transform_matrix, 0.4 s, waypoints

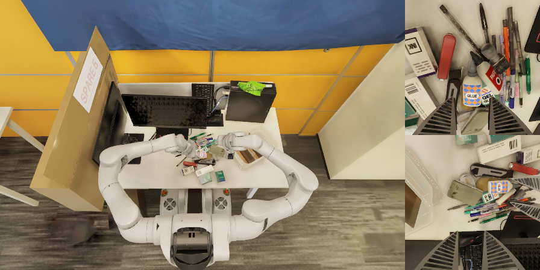R 533 -164 221, 48 15 -87, -7 99 13, 37. L 516 -23 92, 23 -33 -91, 97 10 21, 54. Camera -130 -25 1473, 49 -2 -87, -3 -100 1
right matrix: -0.876 -0.073 0.478 0.533 0.000 0.989 0.151 -0.164 -0.483 0.132 -0.866 0.221; gripper: 0.037
left matrix: -0.018 0.972 0.234 0.516 0.938 0.097 -0.332 -0.023 -0.346 0.213 -0.914 0.092; gripper: 0.054

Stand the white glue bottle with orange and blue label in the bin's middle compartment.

right matrix: -0.876 -0.072 0.477 0.533 0.000 0.989 0.150 -0.164 -0.483 0.132 -0.866 0.221; gripper: 0.036
left matrix: -0.011 0.973 0.229 0.532 0.942 0.087 -0.325 -0.049 -0.336 0.212 -0.918 0.036; gripper: 0.053
